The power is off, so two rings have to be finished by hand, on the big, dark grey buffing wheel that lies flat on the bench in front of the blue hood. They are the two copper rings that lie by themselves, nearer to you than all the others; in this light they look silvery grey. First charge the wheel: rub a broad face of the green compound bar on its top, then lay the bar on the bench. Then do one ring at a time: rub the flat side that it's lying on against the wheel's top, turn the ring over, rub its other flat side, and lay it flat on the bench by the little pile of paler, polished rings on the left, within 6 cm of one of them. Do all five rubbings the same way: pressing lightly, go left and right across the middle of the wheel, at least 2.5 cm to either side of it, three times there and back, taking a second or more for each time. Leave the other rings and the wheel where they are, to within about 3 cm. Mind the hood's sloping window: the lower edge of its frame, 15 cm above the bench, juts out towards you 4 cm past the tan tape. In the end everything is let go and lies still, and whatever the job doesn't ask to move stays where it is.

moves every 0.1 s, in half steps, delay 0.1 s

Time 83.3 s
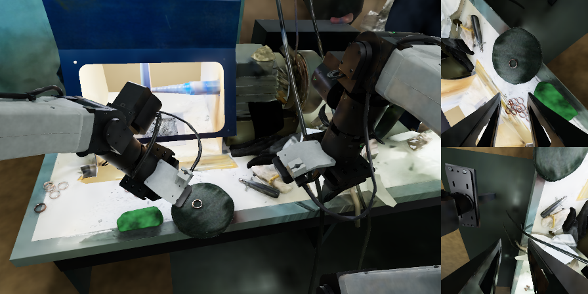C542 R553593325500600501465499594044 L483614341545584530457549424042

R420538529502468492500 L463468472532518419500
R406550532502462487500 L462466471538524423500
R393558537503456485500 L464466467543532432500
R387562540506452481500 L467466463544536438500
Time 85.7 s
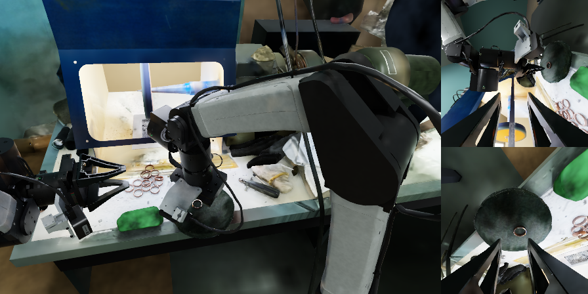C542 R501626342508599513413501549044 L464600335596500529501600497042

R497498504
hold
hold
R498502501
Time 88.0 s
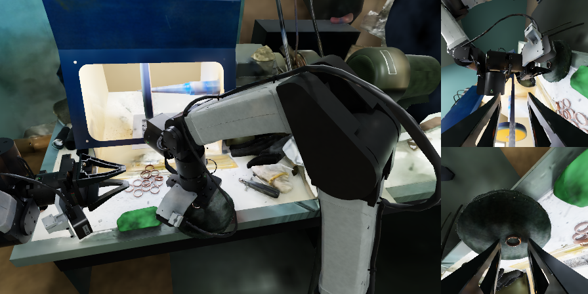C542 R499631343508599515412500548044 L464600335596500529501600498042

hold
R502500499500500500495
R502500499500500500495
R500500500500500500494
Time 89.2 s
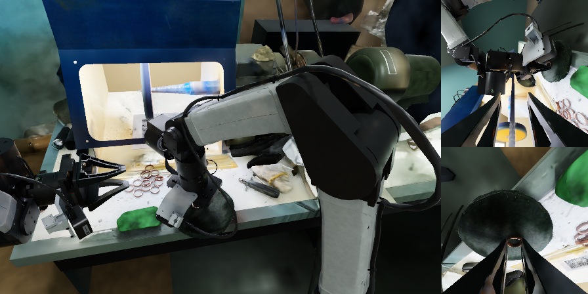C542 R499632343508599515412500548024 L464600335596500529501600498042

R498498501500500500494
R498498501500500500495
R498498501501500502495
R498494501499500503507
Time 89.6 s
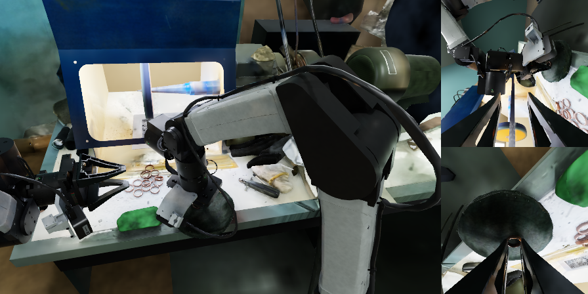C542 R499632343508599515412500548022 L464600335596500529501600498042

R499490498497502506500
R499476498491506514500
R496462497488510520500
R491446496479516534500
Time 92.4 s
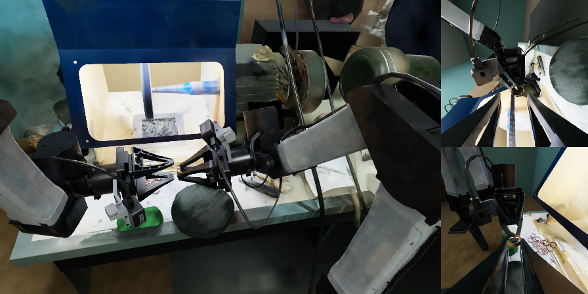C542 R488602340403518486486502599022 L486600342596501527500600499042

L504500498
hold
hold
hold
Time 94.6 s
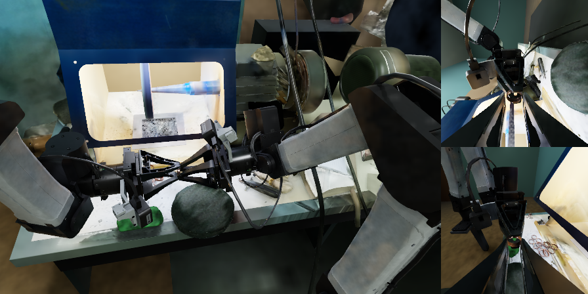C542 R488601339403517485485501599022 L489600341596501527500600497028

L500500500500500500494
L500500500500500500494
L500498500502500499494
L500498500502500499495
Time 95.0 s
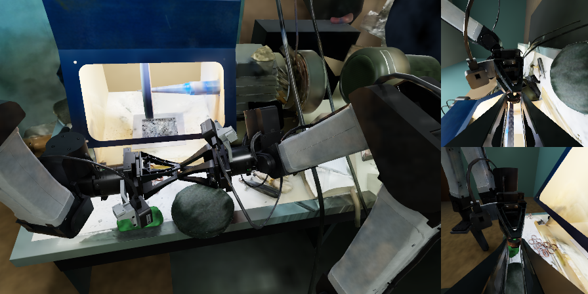C542 R488601339403517485485501599022 L489600341596501527500600497022

L500498500500500500495
R499502503499502498522 L500498500500500500507
R499502503499502498522
R499502503500500500512
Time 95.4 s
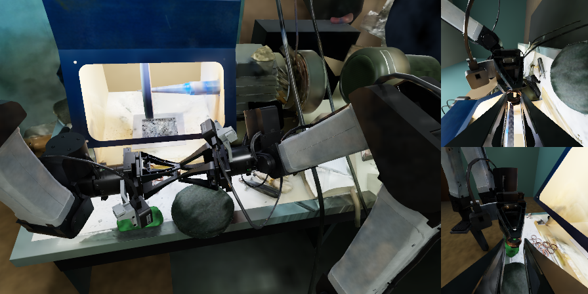C542 R488601339403517485485501599037 L489600341596501527500600497022

R500500500
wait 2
R507500501
R513500502
R533496503503500496500 L500500500495498503500
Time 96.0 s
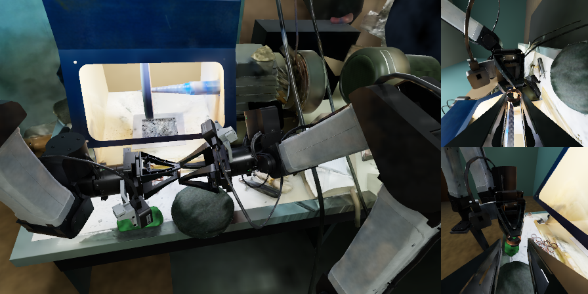C542 R489602339403518486486503599043 L489600341596501527500600497022

R549490503507496496500 L503502501490496507500
R568472504526492486500 L507502501482488517500
R580456505545486478500 L510502502478482523500
R590454502569476463500 L513500507476476531500
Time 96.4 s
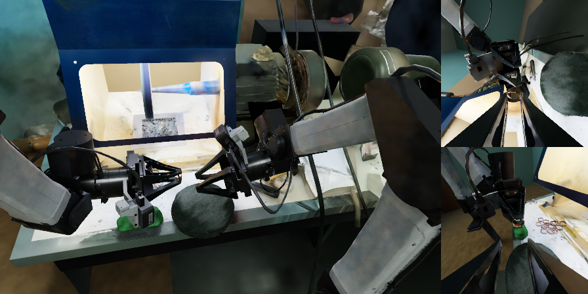C542 R499604336406529482490526596043 L490604340595512528494597477022

R598468500578470447500 L513504516470470537500
R607482493574468431500 L511508521468468547500
R616490488561470420500 L509510525469470553500
R623496484549474413500 L510514527477474562500
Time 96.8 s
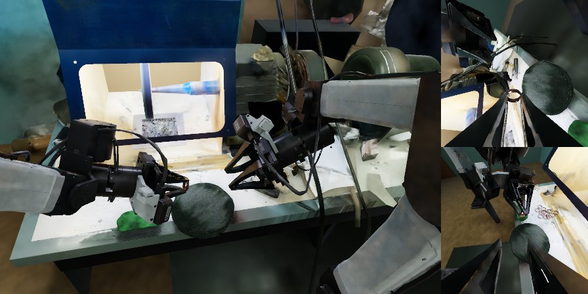C542 R515597333420557483484508598043 L493608338585542530478582448022

R629496483541476408500 L511516528480480569500
R634496483536480406500 L511522528482486576500
R639492484533484405500 L508532532482488580500
R633490486528486412500 L506542528484494584500
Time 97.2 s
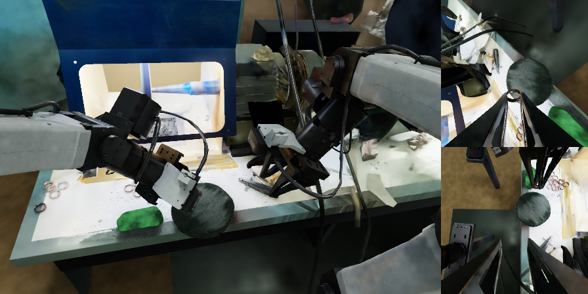C542 R533595328454588489474499597043 L496611337560577522455556430022

R622488487524488417500 L508542528486498584500
R595488495520490435500 L511542528492504582500
R572488500517494450500 L512544530495508580500
R542488502511494469500 L510554531498508564500
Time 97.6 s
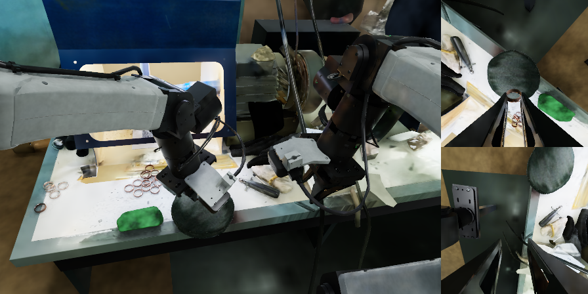C542 R550594325489599498470499596043 L499616338519598509434519427022

R522492502506494481500 L511562533501506552500
R510494502503494489500 L504568529502502533500
R504494503503496494500 L504570525501502518500
R501494502503496496500 L501560518500500509500
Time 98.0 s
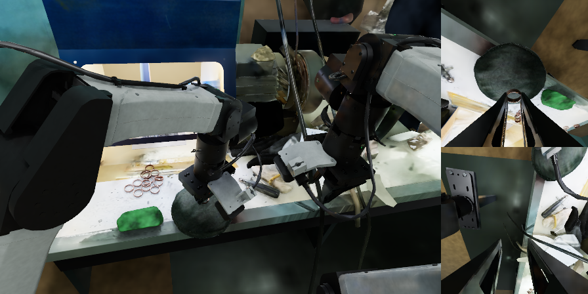C542 R554594325498600500470500595043 L501625341493600507429500430022

R498494501 L502552512
R498494501 L501540506
R499494503 L497536499
R499494503 L493534495496502505500
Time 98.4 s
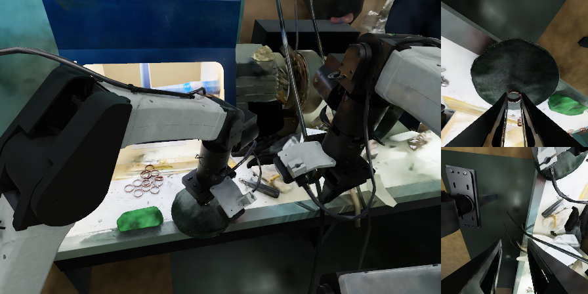C542 R554594325500600500468500595043 L502629344492599509429501430022

R499496503 L494532494496502505500
L491530491494502506500
L490530490493502504500
L492530489493502504500
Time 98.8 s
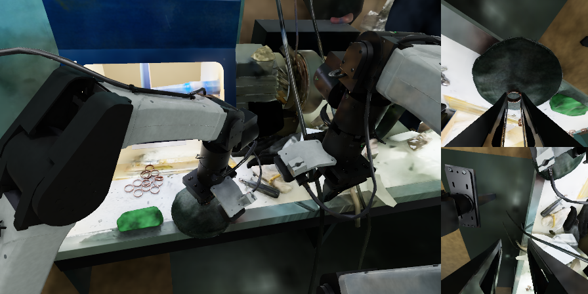C542 R554593325500600501468499595043 L502629344493599510429502430022

L492532489491502505500
L493526490493500504500
L494520492495500503500
L497508495
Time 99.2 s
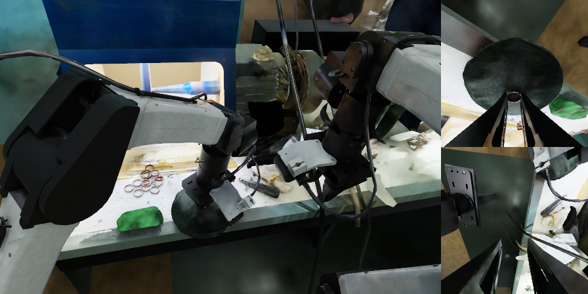C542 R554593325500600501468499595043 L501632344491599508429499430022

L498506496
L498506496
L498504496
L498504496
L498504496
L499504498
L499504498
L499504498
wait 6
L470492495491494505500
L442482493484488508500
L431482489481486510500
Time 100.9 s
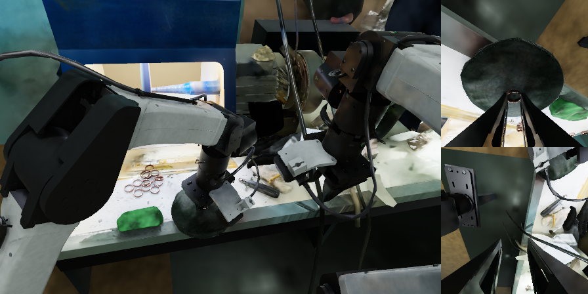C542 R554593325500600501468499595043 L501632343491599506429498429022

L425484490482486514500
L464486505499494507500
L509488518513502500500
L562486526527514490500
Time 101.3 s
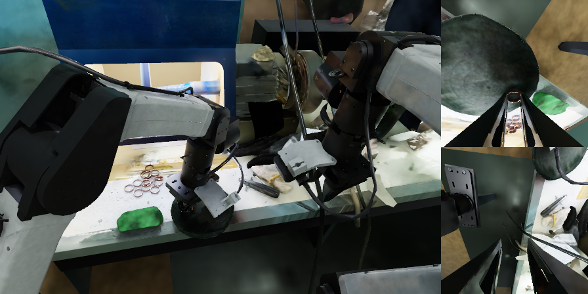C542 R554593325500600501468499595043 L492632340486599494434486426022

L598484534538520482500
L626480532543524475500
L642480524539524468500
L600482505523518476500
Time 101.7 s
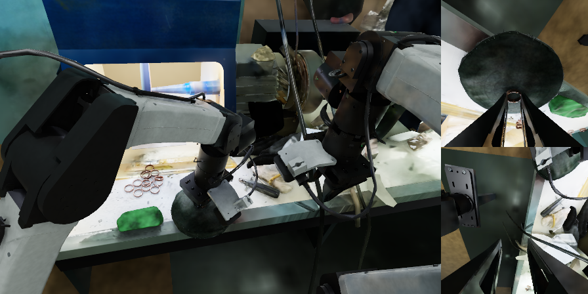C542 R554593325500600501468499595043 L502632345492599511428502431022

L560484497510510485500
L492488493496498500500
L448490496487490509500
L412490493477482517500
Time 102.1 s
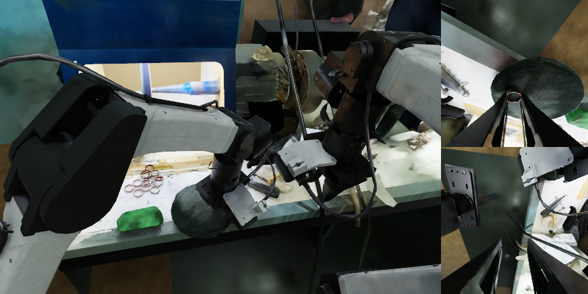C542 R554593325500600501468499595043 L510632344498599516425509435022

L382488491471476522500
L389488496477476521500
L419486505487482514500
L476486511502494504500
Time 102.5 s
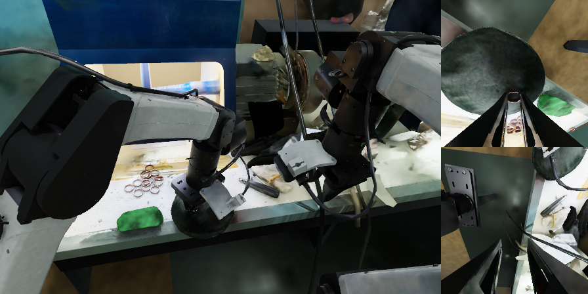C542 R554593325500600501468499595043 L494632340487599497433489427022

L517488518512504498500
L566488526526512489500
L601486532535520481500
L624482529541524476500
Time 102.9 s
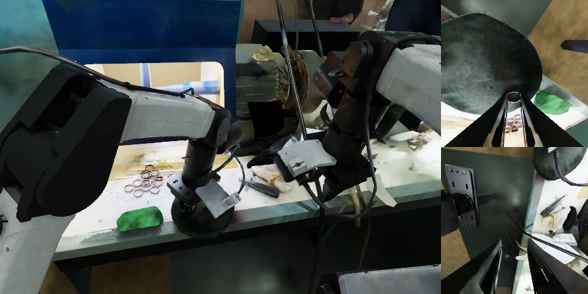C542 R554593325500600501468499595043 L494632341486599499432490427022

L641478522539524470500
L608480508525518475500
L569484497511512483500
L498488496496498497500
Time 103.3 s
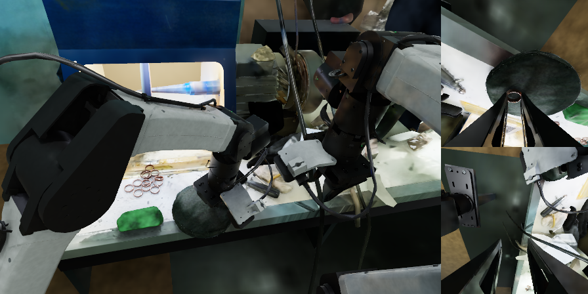C542 R554593325500600501468499595043 L510632345497598517425509435022

L448490501486488508500
L413490494476482515500
L384488494473476521500
L393488499479478520500
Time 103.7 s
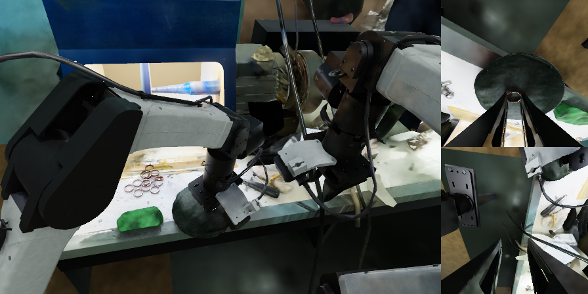C542 R554593325500600501468499595043 L503632341493600506427499431022

L420486504488482516500
L473486510501494506500
L515488519512502498500
L564488527527512488500
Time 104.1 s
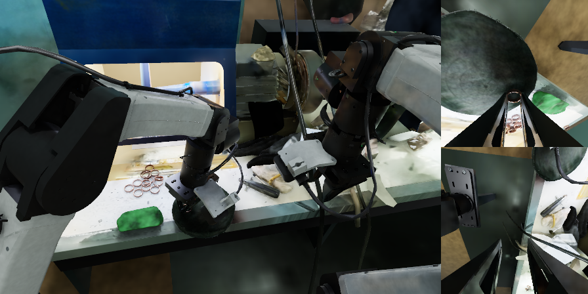C542 R554593325500600501468499595043 L491632340486599494434486426022

L601486532537518480500
L624482529541524476500
L640478520539524470500
L603480506523518476500
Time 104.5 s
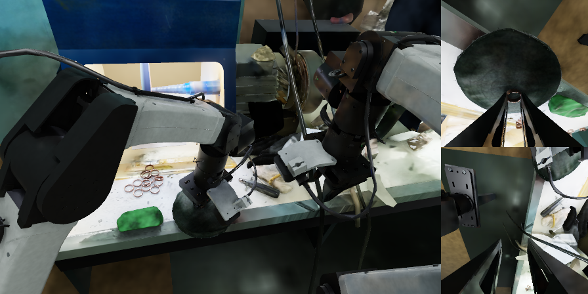C542 R554593325500600501468499595043 L502632345491599511428502431022

L564482497512510484500
L497488495495498498500
L449492498486488508500
L413490494476482515500
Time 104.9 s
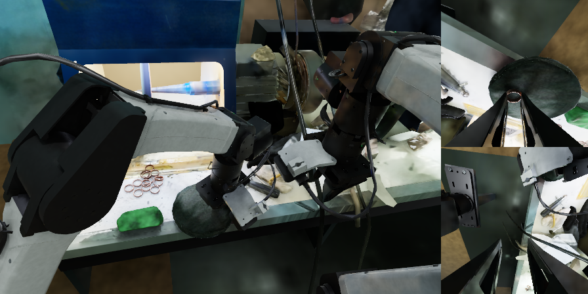C542 R554593325500600501468499595043 L510632344498599515424509435022

L384488494473474521500
L393488499477476521500
L420486504488482516500
L447476508498490510500
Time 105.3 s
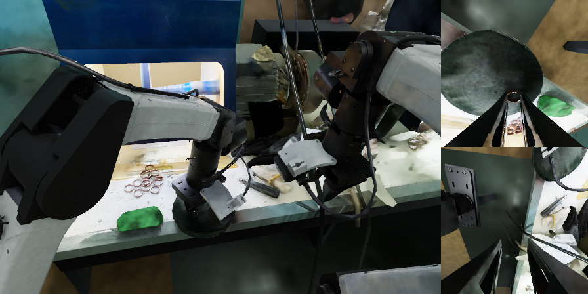C542 R554593325500600501468499595043 L494632340488599496432489427022

L465466507503494505500
L444450501508490502500
L418434494512486501500
L370426486517472498500
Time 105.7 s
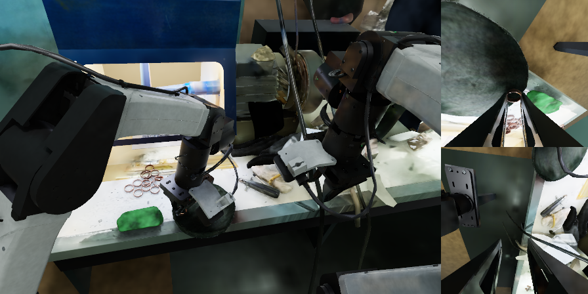C542 R554593325500600501468499595043 L486632337484598490437482425022

L342422485524464494500
L319432479528456492500
L308446476528452492500
L309460478527454495500
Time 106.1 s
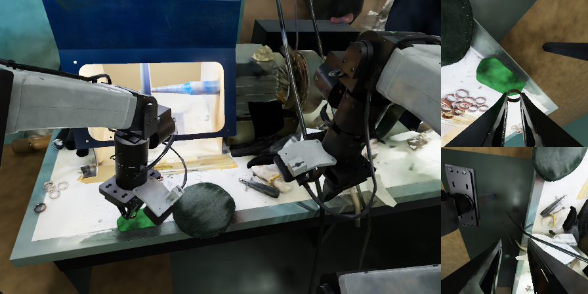C542 R554593325500600501468499595043 L458625330488599489456485412022

L314468484525458496500
L343476500521470498500
L365484511518480499500
L410486519516492500500
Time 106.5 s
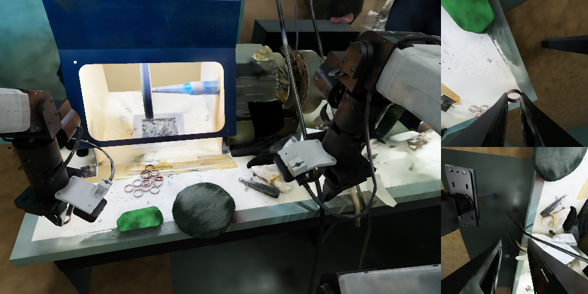C542 R554593325500600501468499595043 L429624325495600493482492402022

L440486519514500504500
L468486517511504503500
L481484515509504504500
L487482514507502505500
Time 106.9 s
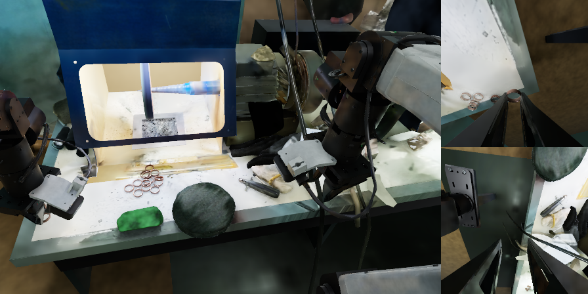C542 R554593325500600501468499595043 L420625326496600496485495401022

L488482516508500507500
L488482516508500507500
L488480516510500506500
L488480516510500506500
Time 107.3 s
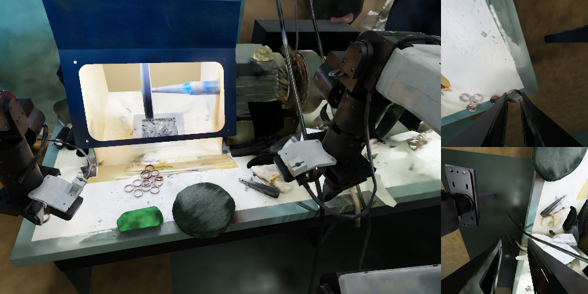C542 R554593325500600501468499595043 L420625326497600496484495401022

L489480513508500507500
L489480513508498507500
L490482512507498505500
L494488510505498502500
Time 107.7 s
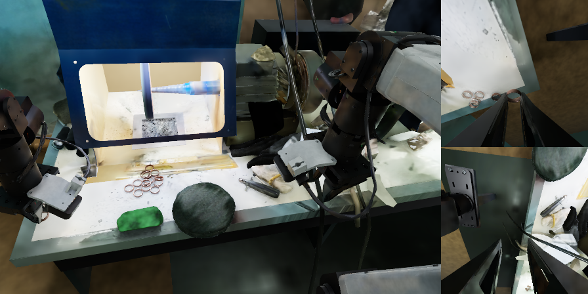C542 R554593325500600501468499595043 L419624326495600498484497401022

L497494506
hold
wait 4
L499504507
L499508514
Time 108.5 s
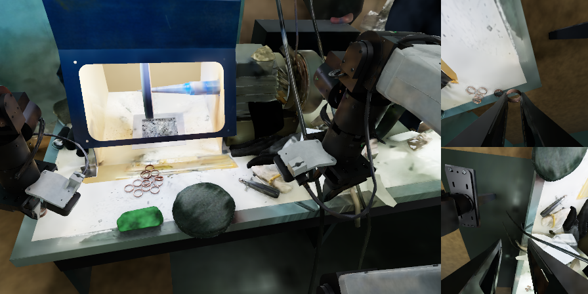C542 R554593325500600501468499595043 L418623327494600500485499401022

L495520532
L491536543
L491554546493500499500
L491562543493500499500
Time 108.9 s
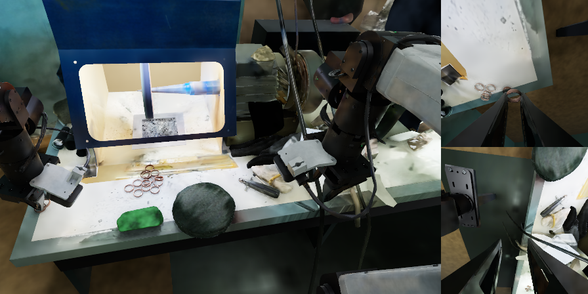C542 R554593325500600501468499595043 L417625334493600503485502401022

L495560530493500499500
L498556517492500498500
L500546504492500498500
L503540501493500499500
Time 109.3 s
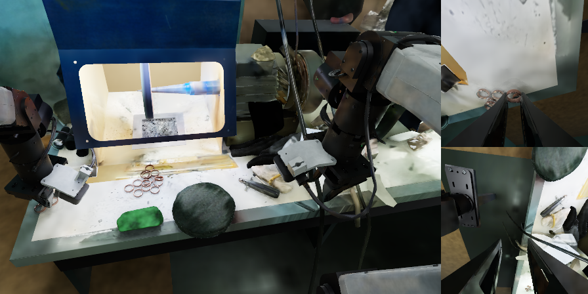C542 R554593325500600501468499595043 L416632340494600502485501401022

L503532496493500499500
L504528491493500499500
L503524489493500499500
L504522486492500498500
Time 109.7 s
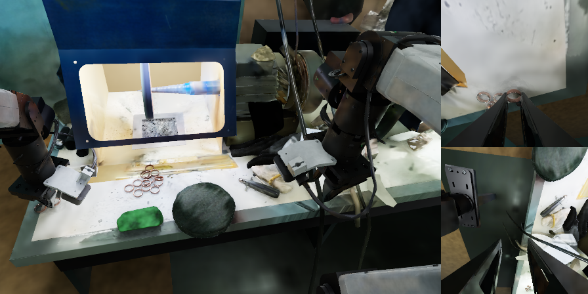C542 R554593325500600501468499595043 L415634342493600503485502401022

L505524484490500498518
L505524484490500498518
L505522484490500498510
L504518486493500499500
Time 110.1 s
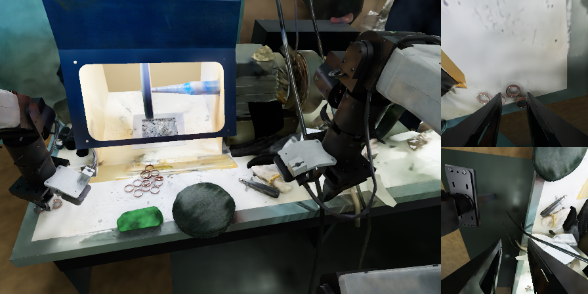C542 R554593325500600501468499595043 L415635342494600502485501401039

L503512489
L503510489
L503508489
L502506492
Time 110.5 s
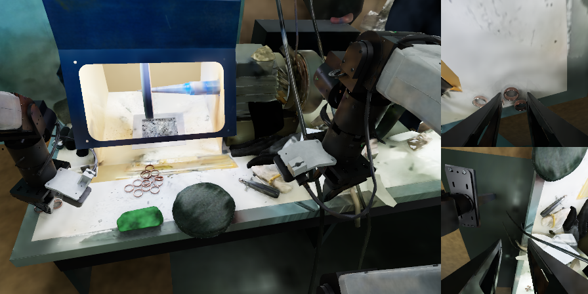C542 R554593325500600501468499595043 L415636341494600501485500401039

L501500497
L501496497
L501486497
L499476498
L497458495
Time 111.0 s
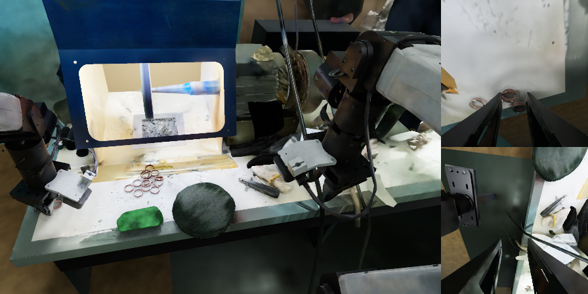C542 R554593325500600501468499595043 L416637340494600499485498401039

L492440498
L486416499510502502500
L477398499515502503500
L473396496515502503500
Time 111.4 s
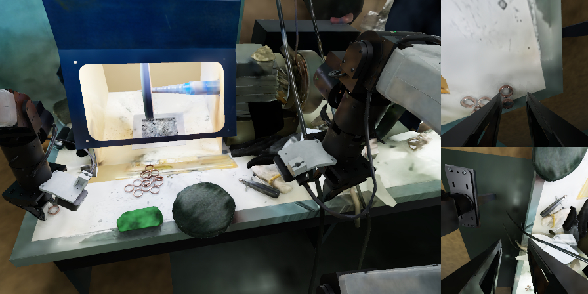C542 R554593325500600501468499595043 L416632334495600493486493401039

L475402495515504503500
L479422500513504502500
L484436504513506502500
L488454511513506502500
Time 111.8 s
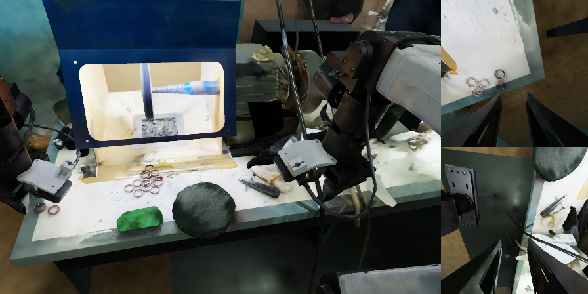C542 R554593325500600501468499595043 L413621331495600495487494401039

L491464514513504502500
L494466514511504503500
L494468514510504502500
L494468514511504503500
L492468515513504502500
